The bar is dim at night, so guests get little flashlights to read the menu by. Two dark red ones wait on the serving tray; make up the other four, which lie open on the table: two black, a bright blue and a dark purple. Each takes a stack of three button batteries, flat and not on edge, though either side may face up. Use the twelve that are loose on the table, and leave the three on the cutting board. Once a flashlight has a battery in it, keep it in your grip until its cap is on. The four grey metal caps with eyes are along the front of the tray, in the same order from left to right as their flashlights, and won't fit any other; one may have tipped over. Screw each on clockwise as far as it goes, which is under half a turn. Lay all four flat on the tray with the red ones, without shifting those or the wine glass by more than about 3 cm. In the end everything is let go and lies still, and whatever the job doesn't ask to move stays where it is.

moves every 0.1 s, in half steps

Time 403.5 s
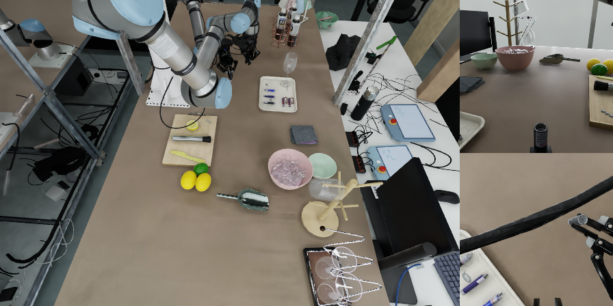C555 R526705548499600501428499570018 L501720539525535410404500474012

R508502501500510500500
R504502500
hold
hold
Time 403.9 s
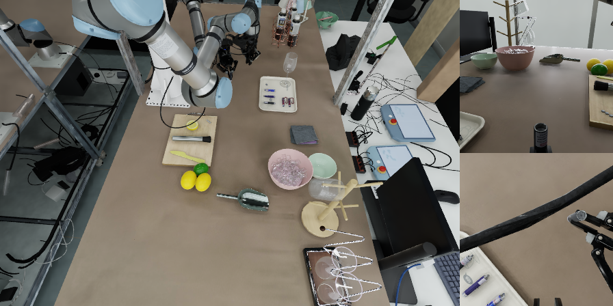C555 R526706548499600501430498572018 L501720539525535410404500474012

R504502502
R510508505500508500500
R519514513500520500500
R531524518500532500500
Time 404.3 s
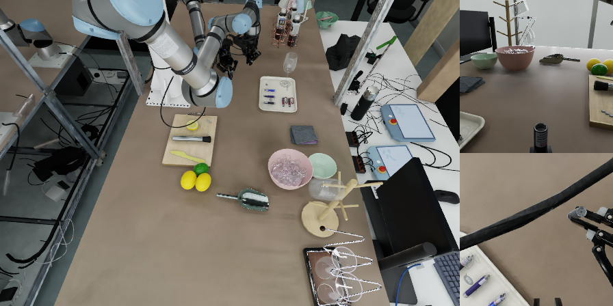C555 R527706549499600501432499573018 L501720539525535410404500474012

R542534525500546500500
R554544530500560500500
R564550534500570500500
R572556533500580500500
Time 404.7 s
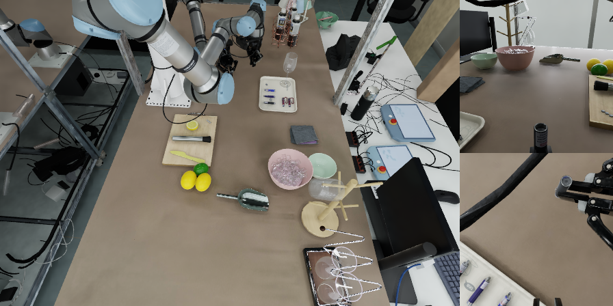C555 R532711552499600501448499586018 L501720539525535410404500474012

R576562533500586500500
R580564531500592502500
R582566527500596502500
R580564521500596502500
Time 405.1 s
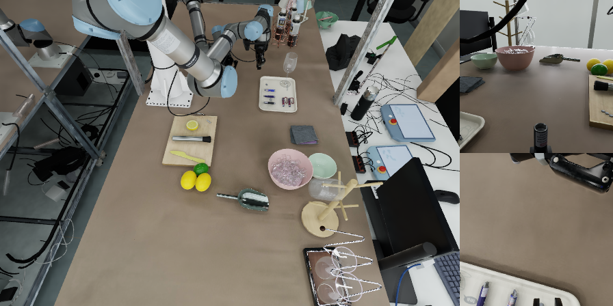C555 R543719556499600501488498599018 L501720539525535410404500474012

R577562517498594500500
R571558511498590500500
R565554508498584500500
R558548504498576500500
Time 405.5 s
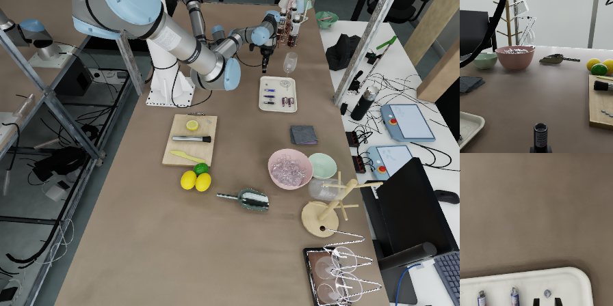C555 R551726558500600501526499597018 L501720539525535410404500474012

R550540501498566500500
R540532499500554500500
R528522498500540500500
R518514499500526500500
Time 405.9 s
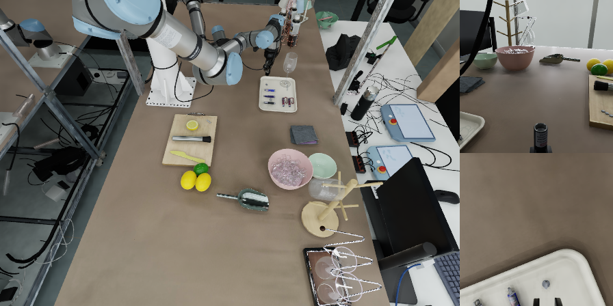C555 R557731558500600501548500588018 L501720539525535410404500474012

R510508499500514500500
R504504500500506500500
hold
hold
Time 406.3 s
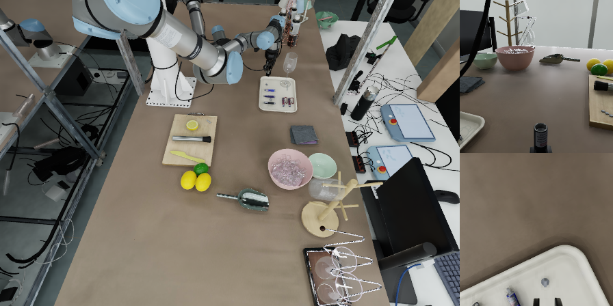C555 R557731558500600501552500585018 L501720539525535410404500474012

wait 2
R500512500
R500524500
R500534500
R498544502
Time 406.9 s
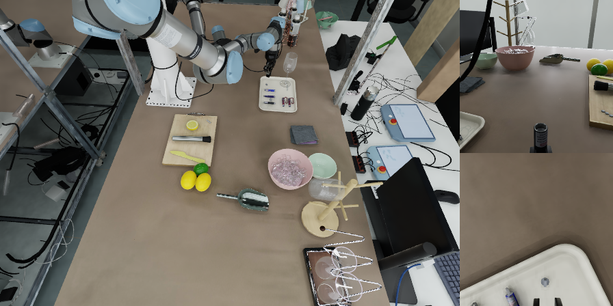C555 R558733557500600501552499585018 L501720539525535410404500474012

R496548502
R496550502
R496540502
R496540502
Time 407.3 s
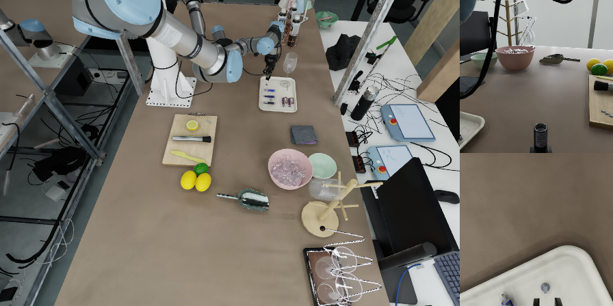C555 R558738557500600501552499585018 L501720539525535410404500474012

R496540502
R496544502
R496538502
R496536502
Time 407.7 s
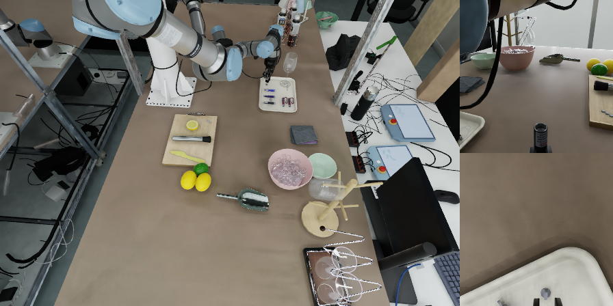C555 R558743557500600501552499585018 L501720539525535410404500474012

R496536502
R496532502
R496528502
R496522502
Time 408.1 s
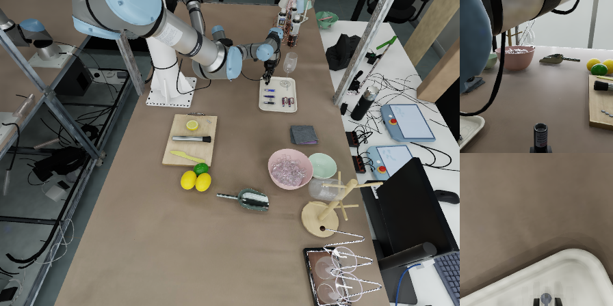C555 R558747557500600501552499585018 L501720539525535410404500474012

R496516502
R496512502
R496508502
R496506500
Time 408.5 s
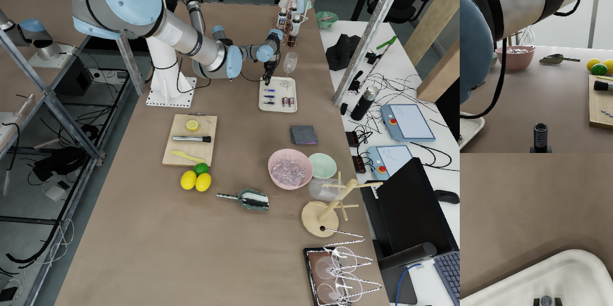C555 R558748557500600501552499585018 L501720539525535410404500474012

R496504500
R496504502
R496504502
R496504500500500500482
R496502500500500500482
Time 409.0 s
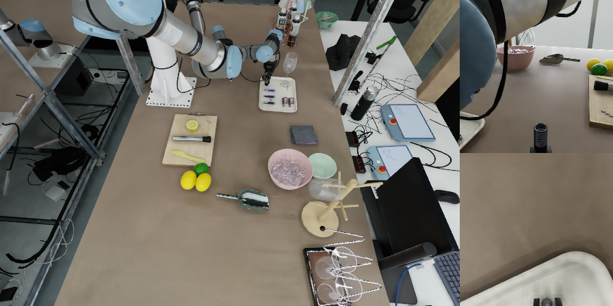C555 R558749557500600501552500586018 L501720539525535410404500474012

R498500500500500500482
hold
hold
hold
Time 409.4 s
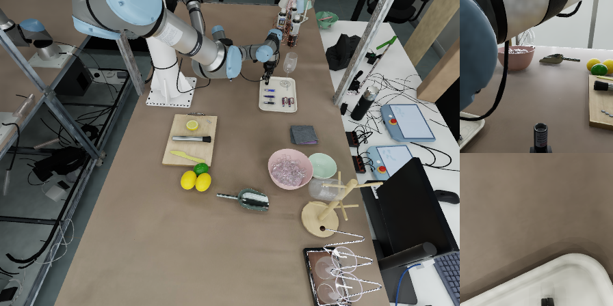C555 R557749558500600501552499586003 L501720539525535410404500474012

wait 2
R498492496
R494482496
R477460491
R461438489
R434418478
